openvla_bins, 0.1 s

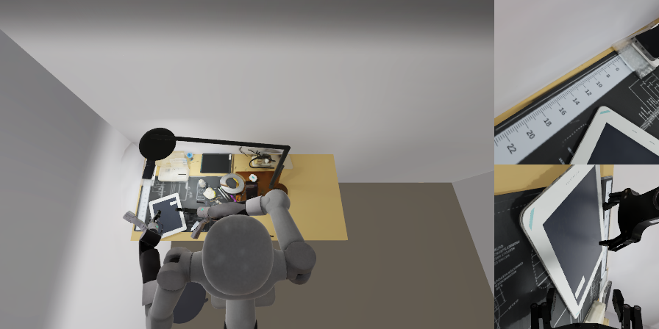R -388 276 1237, -90 6 43, -42 -36 -83, 69. L -556 316 1246, -35 -17 92, 60 -80 8, 69. Camera 1312, 1 -35 -94

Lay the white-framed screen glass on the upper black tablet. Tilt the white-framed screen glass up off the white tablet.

127 129 128 127 128 128 255 132 127 129 128 128 128 255
